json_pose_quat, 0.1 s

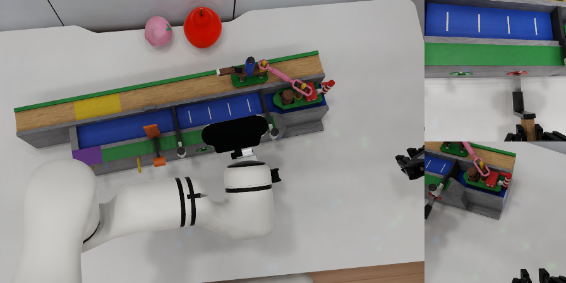R 292 -315 171, 31 14 -94, 41 -91 0, 19. L 300 -54 82, 20 -15 -97, 8 -98 17, 17. Camera 165 48 932, 25 -3 -97, -12 -99 0
{"right": {"position": [0.292, -0.315, 0.171], "rotation": [0.037, -0.963, -0.207, -0.171], "gripper": 0.019}, "left": {"position": [0.300, -0.054, 0.082], "rotation": [0.079, 0.991, 0.049, 0.098], "gripper": 0.017}}

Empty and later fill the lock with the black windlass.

{"right": {"gripper": 0.018}, "left": {"position": [0.303, -0.055, 0.081], "rotation": [0.080, 0.991, 0.049, 0.098], "gripper": 0.000}}
